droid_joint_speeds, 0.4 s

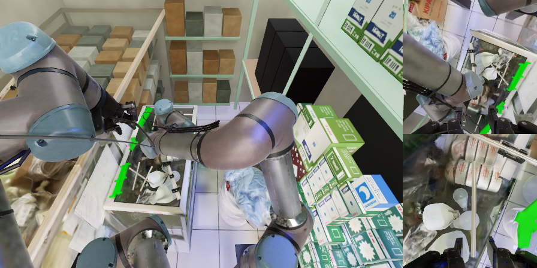R joints -42 -119 -97 -53 90 210, 520 109 46, 0 0 -100, 32 -95 0, 36. L joints -61 -47 -99 -108 73 11, 279 172 483, 37 -13 -92, -24 94 -24, 36. Camera -110 -31 894, 66 -2 -75, -2 -100 1

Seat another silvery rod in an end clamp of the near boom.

[0.00, -0.05, -0.03, 0.08, 0.00, 0.00, 0.70, 0.00, 0.00, 0.00, 0.00, 0.00, 0.00, 0.59]
